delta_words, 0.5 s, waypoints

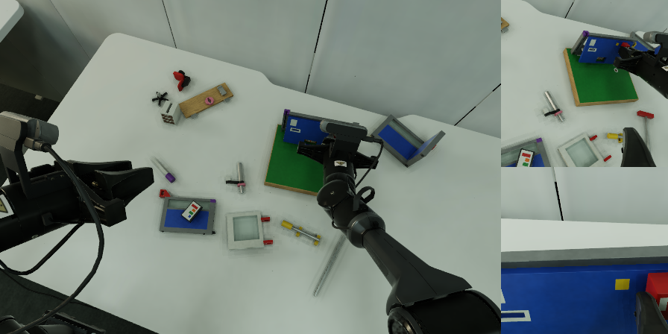R 191 641 351, 18 50 85, 98 2 -22, 16. L -150 371 153, 61 56 56, 79 -45 -41, 37. Camera 733, 0 92 40, 100 0 0

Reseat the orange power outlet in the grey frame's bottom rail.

R left 2 down 2 near 2 tipright 1 close 16 L right 0 tipnear 1 open 1
